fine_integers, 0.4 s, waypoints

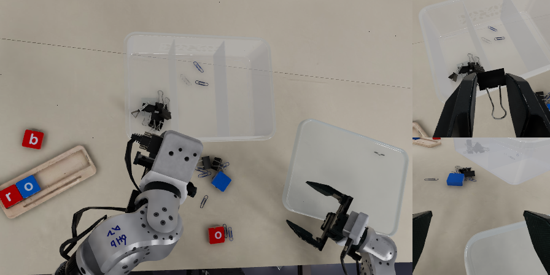R 242 -148 56, 51 84 -20, 85 -52 1, 82. L 349 120 158, 74 -25 -62, -32 -95 1, 26. Camera 293 208 700, 11 -25 -96, 0 -97 25
24155,-14765,5552,-17819,-10041,-14653,8180,34853,11954,15831,26718,-4292,12894,2564

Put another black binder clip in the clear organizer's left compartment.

24164,-14773,5555,-17822,-10041,-14657,8180,41218,14553,8704,28981,-4262,8776,0
